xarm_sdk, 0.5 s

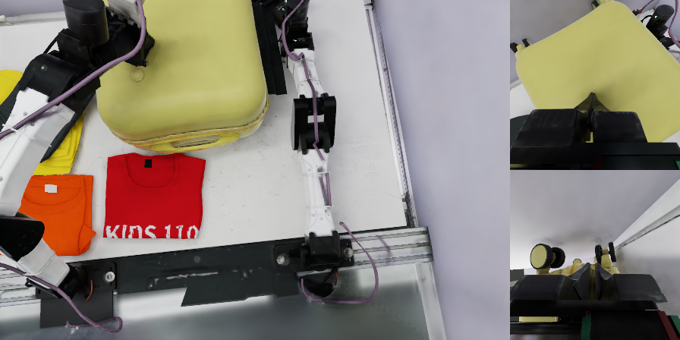R 721 -190 74, 81 57 -12, -14 -1 -99, 9. L 495 24 254, 74 -42 -53, -50 -87 0, 0. Camera 66 -159 885, 20 -2 -98, -10 -100 0
right.set_servo_cartesian([720.6, -189.9, 74.2, -97.1, 4.1, -55.3])
right.set_gripper_position(85)
left.set_servo_cartesian([495.4, 23.7, 254.5, 180.0, -58.0, -29.6])
left.set_gripper_position(0)

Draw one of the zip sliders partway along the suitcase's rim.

right.set_servo_cartesian([721.1, -188.3, 114.8, -91.2, 0.8, -54.4])
right.set_gripper_position(75)
left.set_servo_cartesian([495.7, 23.5, 254.9, 180.0, -58.1, -29.7])
